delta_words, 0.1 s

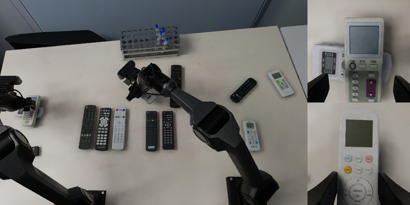R -95 817 420, -30 92 25, 64 0 76, 47. L -559 813 340, 1 99 17, 100 -1 -2, 68. Camera 886, -3 92 40, 100 4 0

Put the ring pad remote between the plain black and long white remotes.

R left 5 up 6 near 64 cw 21 tipleft 1 close 16 L open 1
